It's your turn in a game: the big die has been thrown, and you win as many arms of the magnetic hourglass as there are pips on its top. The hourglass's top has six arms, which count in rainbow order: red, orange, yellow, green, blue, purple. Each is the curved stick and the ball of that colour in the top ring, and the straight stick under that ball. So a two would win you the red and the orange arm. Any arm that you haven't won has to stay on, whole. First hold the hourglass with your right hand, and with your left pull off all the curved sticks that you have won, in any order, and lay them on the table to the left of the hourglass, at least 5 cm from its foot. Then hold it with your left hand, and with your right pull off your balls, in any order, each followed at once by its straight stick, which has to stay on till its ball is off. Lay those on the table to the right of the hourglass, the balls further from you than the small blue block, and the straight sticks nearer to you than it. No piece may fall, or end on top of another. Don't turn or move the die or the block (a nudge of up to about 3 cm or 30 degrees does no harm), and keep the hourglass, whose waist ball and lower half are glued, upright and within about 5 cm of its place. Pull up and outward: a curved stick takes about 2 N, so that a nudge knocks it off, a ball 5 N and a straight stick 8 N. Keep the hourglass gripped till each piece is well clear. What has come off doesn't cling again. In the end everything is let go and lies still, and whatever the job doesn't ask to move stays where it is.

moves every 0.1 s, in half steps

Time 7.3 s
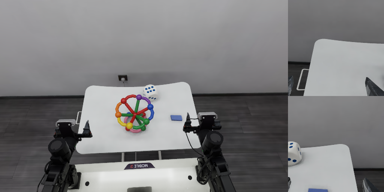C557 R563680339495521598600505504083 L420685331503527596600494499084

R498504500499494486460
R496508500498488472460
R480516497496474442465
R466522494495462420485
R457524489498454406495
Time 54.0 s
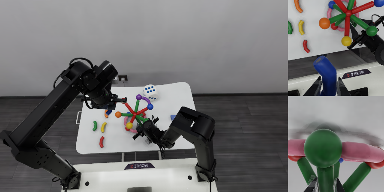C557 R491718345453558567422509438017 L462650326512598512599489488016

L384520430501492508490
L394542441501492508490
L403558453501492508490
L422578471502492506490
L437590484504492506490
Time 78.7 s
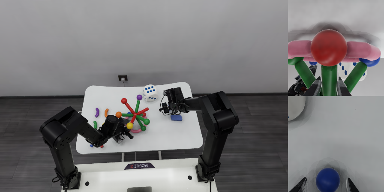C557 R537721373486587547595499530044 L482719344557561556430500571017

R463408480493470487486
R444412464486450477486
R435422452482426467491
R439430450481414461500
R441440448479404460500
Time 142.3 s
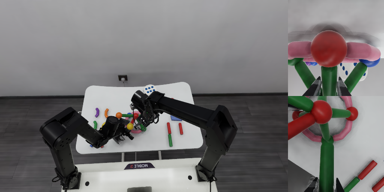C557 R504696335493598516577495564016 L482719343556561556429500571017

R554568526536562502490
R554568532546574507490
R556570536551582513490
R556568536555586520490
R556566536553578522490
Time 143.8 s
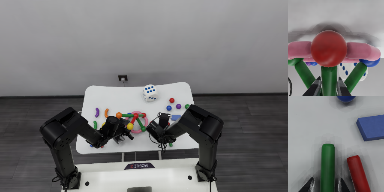C557 R525730342511578561598500481027 L482719343556561556430500571017

R510500503
R510500503
R508500503
R506502502
R502502500
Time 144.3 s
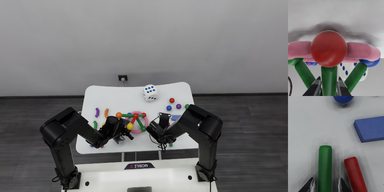C557 R526730342513577562598499481027 L482719343556561556430500571017

R500500500
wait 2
R500486500
R500474500
R488446501492492499500
R476426500484484497500
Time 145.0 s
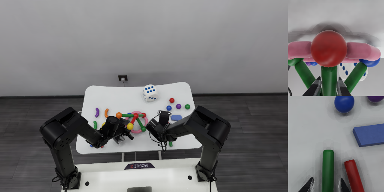C557 R525722343512578562598499483027 L482719343556561556430500571017

R450424497464460498519
R437432490448438497519
R431442485440420502511
R433450481439412508500
R437456482447408518500
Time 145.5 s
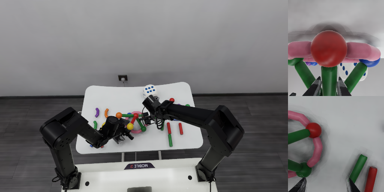C557 R510706345485595529595505532045 L482719343556561556430500571017

R437460480452406529500
R433462481461406541500
R431460481466408554500
R429460481476414565500
R429456483481418575500
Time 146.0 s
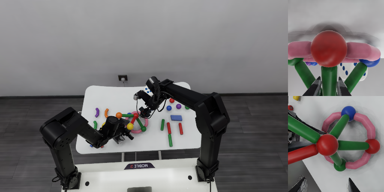C557 R496699346449584483547544576045 L482719343556561556430500571017

R425454487490428584500
R421452489496436592500
R418454495502452592500
R418454499506462589500
R432460501506478567500
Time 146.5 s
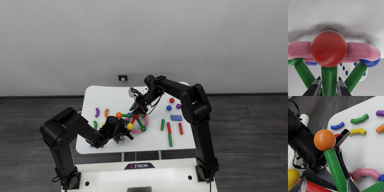C557 R479694346422544456483553583045 L482719343556561556430500571017

R446464500505486548500
R470470500500494528500
R486476499497496518500
R494480498495498512500
R496480496495498510500
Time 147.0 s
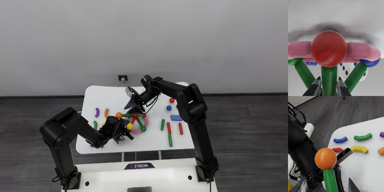C557 R474692347418536454474547584045 L482719343556561556430500571017

R496480494495498510500
R496480494495498510500
R498484496495500508500
R498490498
R498494500
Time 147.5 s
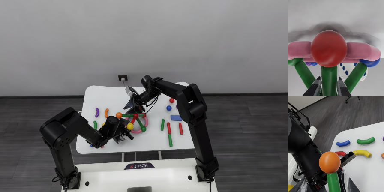C557 R473691346417531453471548583045 L482719343556561556430500571017

R500494500
R500496500
hold
hold
hold
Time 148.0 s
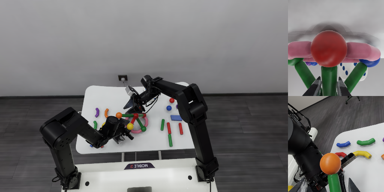C557 R473690347417531453471548583045 L482719343556561556430500571017

R490504495
R481510491
R469516484 L500502500
R461518481 L500504500
R465514486 L500504502
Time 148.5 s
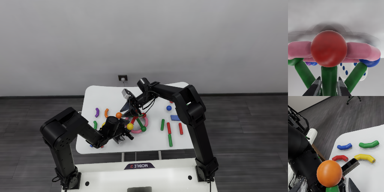C557 R468693343417530453470548582045 L482719343556561556430500571017

R471512490 L500504502
R482510497 L500504500
R488508499 L498504500
R494508502504500496460 L498504500
R498506502504500496460
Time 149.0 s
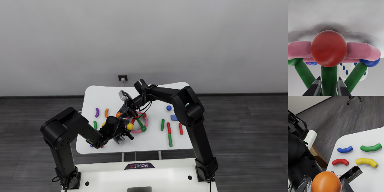C557 R465693342417530453470548582033 L482719343557560556430499571017

R498506502502500496467
R498506502502500498467
R498506502502500498467
R494504500
R492502499
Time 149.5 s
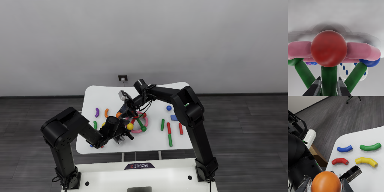C557 R464694342417531453471548583033 L482719343557560556430500571017

R486498497
R482492497
R482486497
R484482495
R498476500502496506490
